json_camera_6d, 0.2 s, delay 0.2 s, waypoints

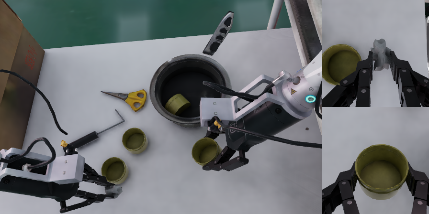R 102 107 617, -45 50 75, 3 -82 57, 61. L -122 198 643, 71 35 61, 1 86 -51, 22. Camera 701, -15 -45 -88
{"right": {"position": [0.102, 0.107, 0.617], "rotation": [-0.895, -0.279, -0.349, 0.035, -0.823, 0.568], "gripper": 0.061}, "left": {"position": [-0.122, 0.198, 0.643], "rotation": [0.702, -0.373, -0.607, 0.014, 0.859, -0.512], "gripper": 0.022}}

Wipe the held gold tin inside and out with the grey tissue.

{"right": {"position": [0.102, 0.107, 0.617], "rotation": [-0.895, -0.274, -0.352, 0.030, -0.823, 0.567], "gripper": 0.050}, "left": {"position": [-0.064, 0.167, 0.633], "rotation": [0.671, -0.385, -0.634, -0.021, 0.845, -0.534], "gripper": 0.016}}
